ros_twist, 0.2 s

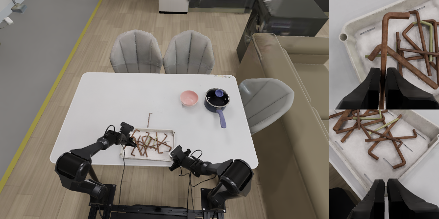R 203 -80 54, 48 50 -72, 72 -69 0, 2. L 285 188 67, 34 -13 -93, -45 -89 -4, 6. Camera -140 -42 1045, 56 2 -83, 4 -100 0

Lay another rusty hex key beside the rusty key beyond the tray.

right_twist: {linear: {x: 0.000, y: 0.000, z: 0.000}, angular: {x: 0.00, y: 0.00, z: 0.00}}
right_gripper: {position: 0.003}
left_twist: {linear: {x: 0.001, y: -0.001, z: -0.002}, angular: {x: 0.00, y: 0.00, z: 0.00}}
left_gripper: {position: 0.000}
